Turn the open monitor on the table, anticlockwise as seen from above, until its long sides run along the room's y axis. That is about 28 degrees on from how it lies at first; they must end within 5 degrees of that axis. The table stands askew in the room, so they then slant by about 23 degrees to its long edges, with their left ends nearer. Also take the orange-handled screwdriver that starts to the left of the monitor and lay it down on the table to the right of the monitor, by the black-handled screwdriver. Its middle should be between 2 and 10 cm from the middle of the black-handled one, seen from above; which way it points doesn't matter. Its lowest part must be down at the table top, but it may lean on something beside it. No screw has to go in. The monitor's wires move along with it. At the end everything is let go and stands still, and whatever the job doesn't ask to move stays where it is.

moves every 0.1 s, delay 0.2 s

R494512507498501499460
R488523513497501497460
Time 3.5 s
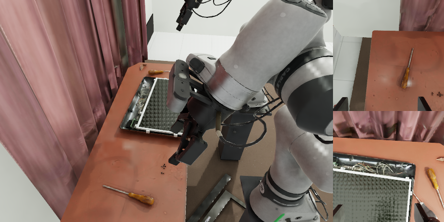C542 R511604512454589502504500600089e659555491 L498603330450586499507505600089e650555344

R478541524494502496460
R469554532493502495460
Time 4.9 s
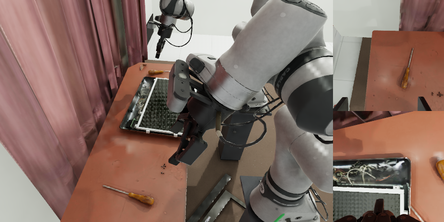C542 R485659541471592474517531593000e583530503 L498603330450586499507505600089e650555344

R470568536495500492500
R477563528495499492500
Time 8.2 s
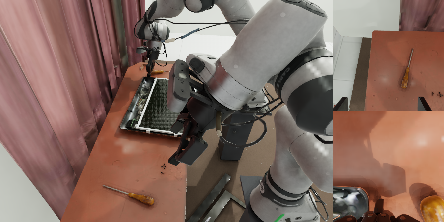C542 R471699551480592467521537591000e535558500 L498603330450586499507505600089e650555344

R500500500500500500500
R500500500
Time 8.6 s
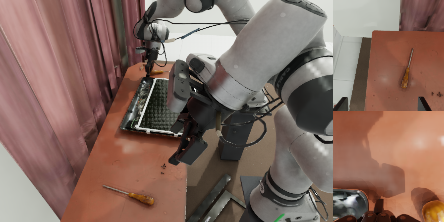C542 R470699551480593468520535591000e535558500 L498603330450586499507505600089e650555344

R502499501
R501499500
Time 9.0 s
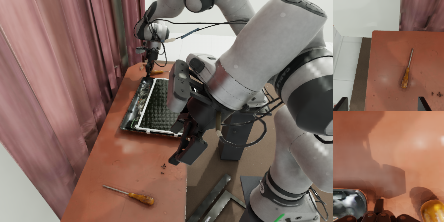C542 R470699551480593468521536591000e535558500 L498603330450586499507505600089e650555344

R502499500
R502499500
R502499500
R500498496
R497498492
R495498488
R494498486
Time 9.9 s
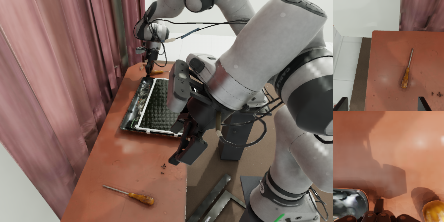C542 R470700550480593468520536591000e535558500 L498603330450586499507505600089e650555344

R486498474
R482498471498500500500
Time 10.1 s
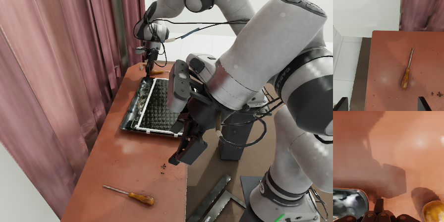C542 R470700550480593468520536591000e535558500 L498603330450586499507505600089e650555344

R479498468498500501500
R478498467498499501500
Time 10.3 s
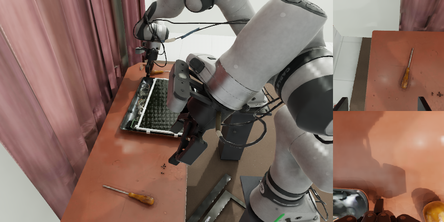C542 R469700550480593468519536591000e535558500 L498603330450586499507505600089e650555344

R479498467498499502500
R479498466
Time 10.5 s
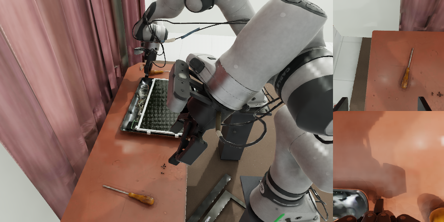C542 R467700549480593468518535592000e535558500 L498603330450586499507505600089e650555344

R480498466498500502500
R480498466498500502500
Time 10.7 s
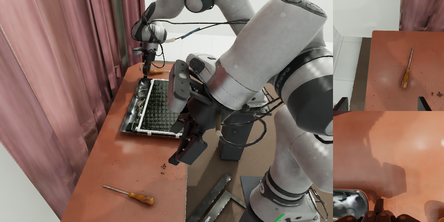C542 R465699547480593468517535592000e534558499 L498603330450586499507505600089e650555344

R480498465498500502500
R480498465498500503500
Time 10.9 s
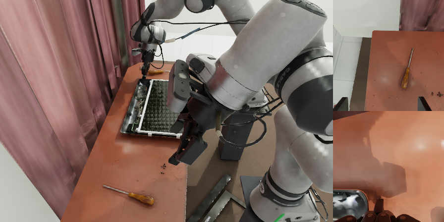C542 R463699545479593468515535592000e534558499 L498603330450586499507505600089e650555344

R481498464497500503500
R481498464497500503500
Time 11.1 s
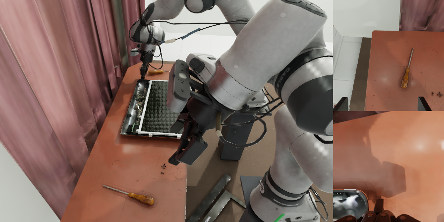C542 R461699544479593469514534593000e534558498 L498603330450586499507505600089e650555344

R482498464497500503500
R482498464497499503500
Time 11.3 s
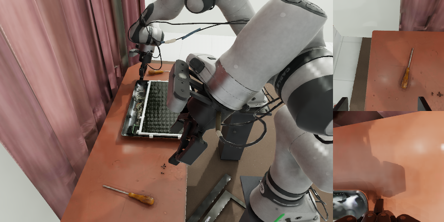C542 R459699542478592469513534593000e534558498 L498603330450586499507505600089e650555344

R483499465497499503500
R485499465497499503500
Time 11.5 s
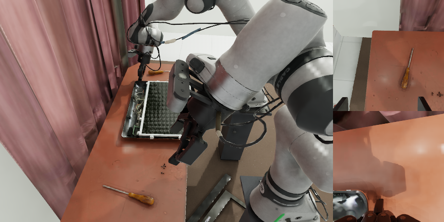C542 R457699540477592469512534593000e534559497 L498603330450586499507505600089e650555344

R486499466498499503500
R487499466498498503500
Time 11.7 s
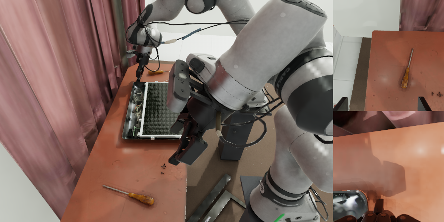C542 R455699537476592469510535593000e534559497 L498603330450586499507505600089e650555344

R487500465498498503500
R487500464497498504500
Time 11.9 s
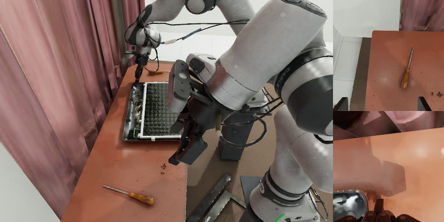C542 R453699536476592469509534593000e533559496 L498603330450586499507505600089e650555344

R487500464497498504500
R487500463497498504500
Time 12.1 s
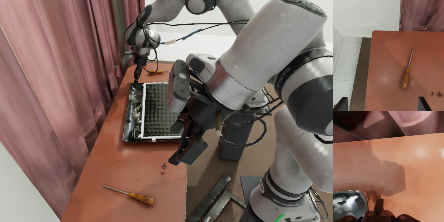C542 R452699534475592469508534594000e533559496 L498603330450586499507505600089e650555344

R486500461497498503500
R485500459497498503500
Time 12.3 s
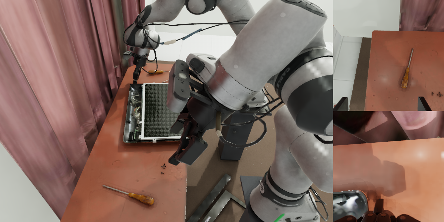C542 R450699533474591469506534594000e533559495 L498603330450586499507505600089e650555344

R485500458497498503500
R487501458497498503500
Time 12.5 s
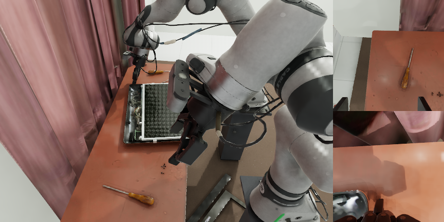C542 R449699531473591469505534594000e533559495 L498603330450586499507505600089e650555344

R488502460497498504500
R489502461497497504500
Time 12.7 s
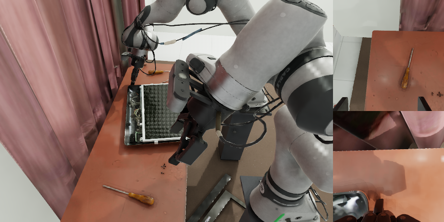C542 R447698528473591468504534594000e533559494 L498603330450586499507505600089e650555344

R489502460497497503500
R489502458497498503500
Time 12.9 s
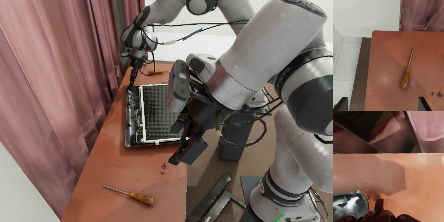C542 R445698526472590468502534594000e533559494 L498603330450586499507505600089e650555344

R489502457497498503500
R490503458498497503500
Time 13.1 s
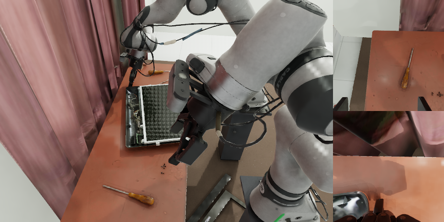C542 R444698525471590468501534594000e533559493 L498603330450586499507505600089e650555344

R491503458498497503500
R491504457497497503500
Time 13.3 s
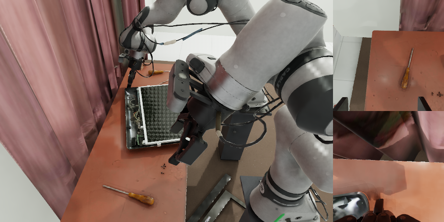C542 R442698522470590468499534594000e533559493 L498603330450586499507505600089e650555344

R491504455497498503500
R492505455497497502500
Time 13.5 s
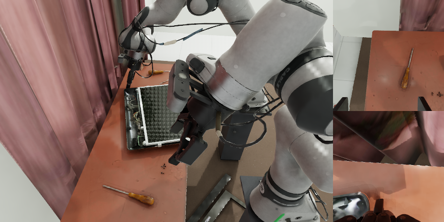C542 R441698521469589468498533594000e533559492 L498603330450586499507505600089e650555344

R493505456497497502500
R493505455497497502500
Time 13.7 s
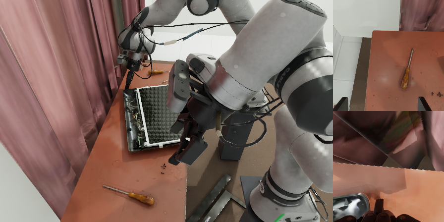C542 R440697518468589468496533594000e533559491 L498603330450586499507505600089e650555344

R494506456497497501500
R496507458497498500500
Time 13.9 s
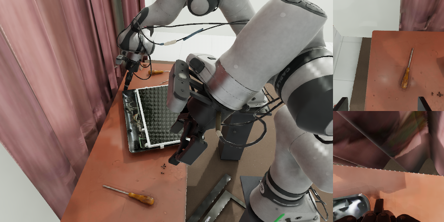C542 R438697516467589468495533594000e533559491 L498603330450586499507505600089e650555344

R497508458496498500500
R499508460496498499500
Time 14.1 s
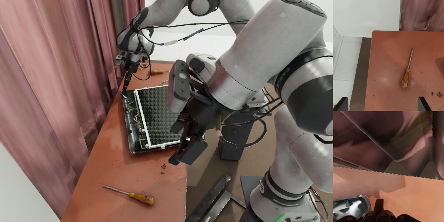C542 R437697514467588467493532594000e533559490 L498603330450586499507505600089e650555344

R500500500500500500500
R500500500
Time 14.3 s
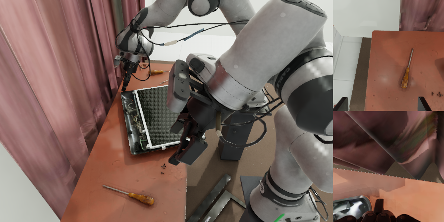C542 R436696513466588467493532594000e533560490 L498603330450586499507505600089e650555344

hold
hold
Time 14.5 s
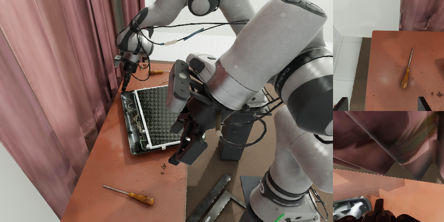C542 R436696513466588467493532594000e533559490 L498603330450586499507505600089e650555344

R503502499
R503503499
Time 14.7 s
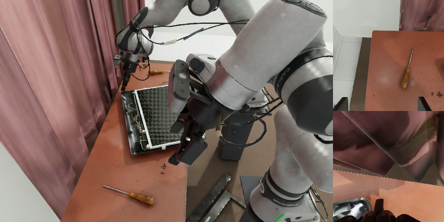C542 R435696513466588467492532594000e533559491 L498603330450586499507505600089e650555344

R503503500
R503503500
R503503501
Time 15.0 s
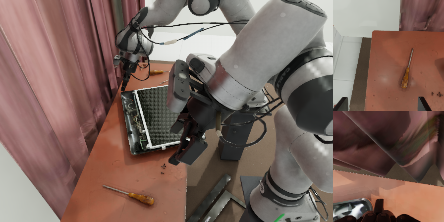C542 R435696513466588467492532594000e533559491 L498603330450586499507505600089e650555344

R503503501
R503502501
R502502501
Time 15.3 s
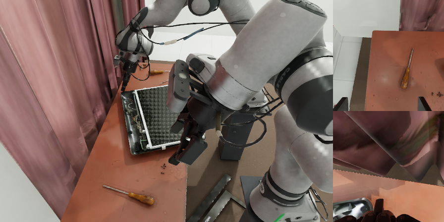C542 R435696512466588467492532594000e533559491 L498603330450586499507505600089e650555344

hold
hold
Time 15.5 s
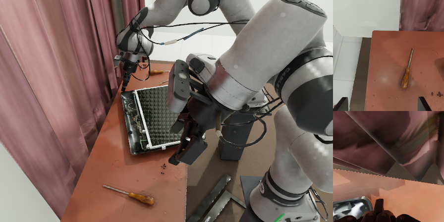C542 R436696513466588467492532594000e533559491 L498603330450586499507505600089e650555344

hold
hold
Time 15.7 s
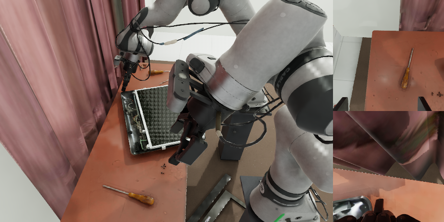C542 R436696513466588467492532594000e533559491 L498603330450586499507505600089e650555344

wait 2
R503497508500500500540
R507494517500500500540
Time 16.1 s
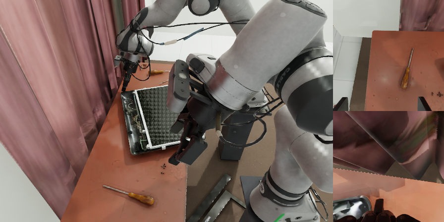C542 R436696513466588467493532594000e533559491 L498603330450586499507505600089e650555344

R512479517499500500540
R515464515499500500540
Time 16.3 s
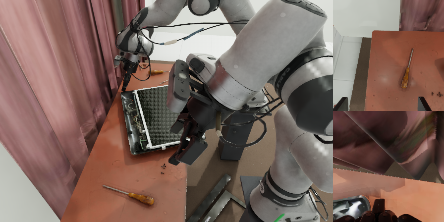C542 R436697514466589468493532595008e533559491 L498603330450586499507505600089e650555344

R520447497499500500534
R524436478498500500525
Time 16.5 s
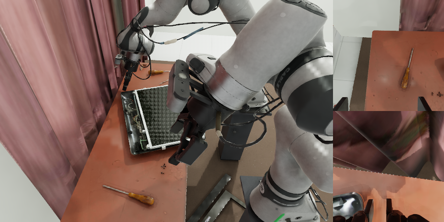C542 R437696517467589469493531595025e534558492 L498603330450586499507505600089e650555344

R527447448498501499516
R528463425499502497508
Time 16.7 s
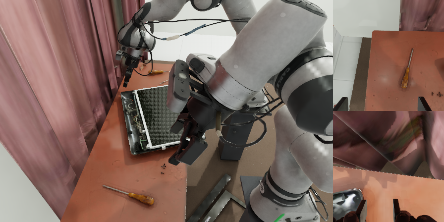C542 R439689518467589470494530595042e537554492 L498603330450586499507505600089e650555344

R528480413501503496500
R527492409503503495500
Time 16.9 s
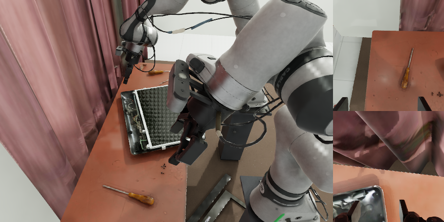C542 R441681511467589469494531595054e543548490 L498603330450586499507505600089e650555344

R525496411504504494500
R522496415504505494500
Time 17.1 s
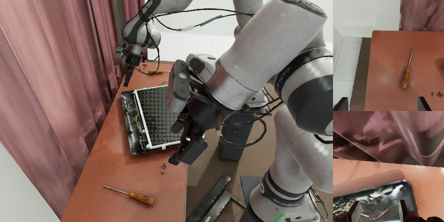C542 R444678497468590470496531595054e548544486 L498603330450586499507505600089e650555344

R520495418504506494500
R519495420504507494500
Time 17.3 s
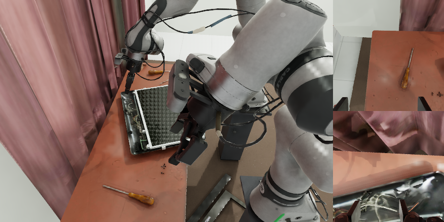C542 R447678482471592472498528596054e551543481 L498603330450586499507505600089e650555344

R520496420504507494500
R520498421504508493500
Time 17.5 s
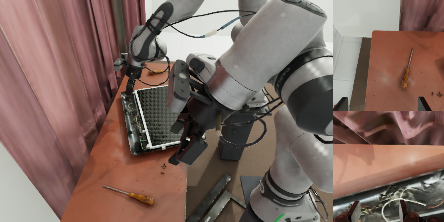C542 R450678469473593475501526597054e554542476 L498603330450586499507505600089e650555344

R520500422504508493500
R518502425505508493500
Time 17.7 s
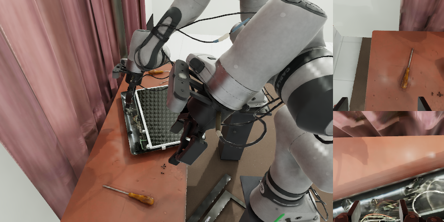C542 R453678454476594478505524597054e556542471 L498603330450586499507505600089e650555344

R516504425505508493500
R513507424506508492500
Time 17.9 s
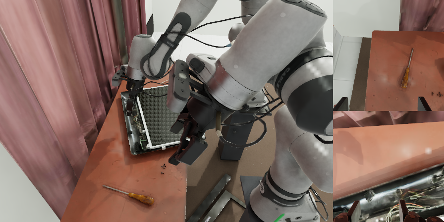C542 R457677441478596480508522597054e558542466 L498603330450586499507505600089e650555344

R511510423506508491500
R509512423507508491500
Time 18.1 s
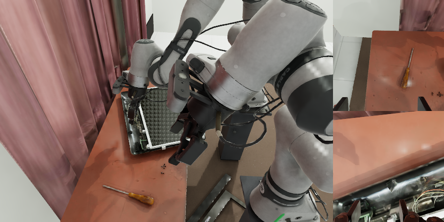C542 R461677428481596482512520597054e561542462 L498603330450586499507505600089e650555344

R508514423507508492500
R507515423508508492500
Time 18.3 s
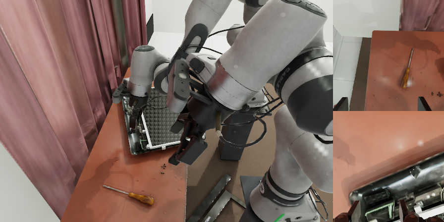C542 R464678415484598484516518597054e562544456 L498603330450586499507505600089e650555344

R508515422508507492500
R508516420508507493500
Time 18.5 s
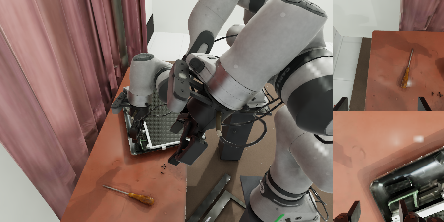C542 R467678405487598486519516597054e563546452 L498603330450586499507505600089e650555344

R508516419507506494500
R509518417507505494500
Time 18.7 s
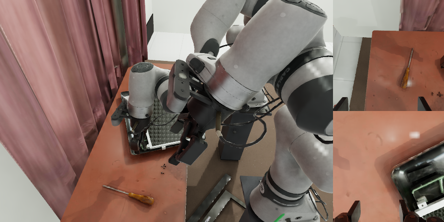C542 R471680390491599490524512596054e563552445 L498603330450586499507505600089e650555344

R509518423506505494500
R507518429506504494500
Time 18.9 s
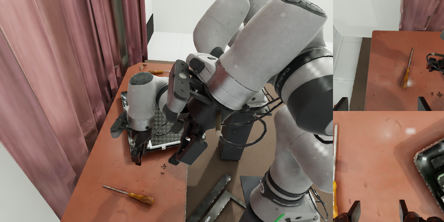C542 R474681377494599492527509596054e563557439 L498603330450586499507505600089e650555344

R504516442505503496500
R502514452505502497500
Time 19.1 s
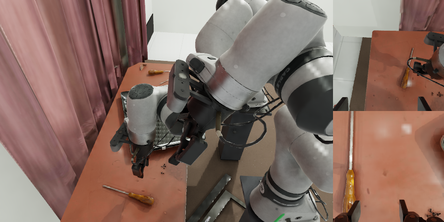C542 R476683365496600494530507595054e563563434 L498603330450586499507505600089e650555344

R501512465504501498500
R501510474503501498500
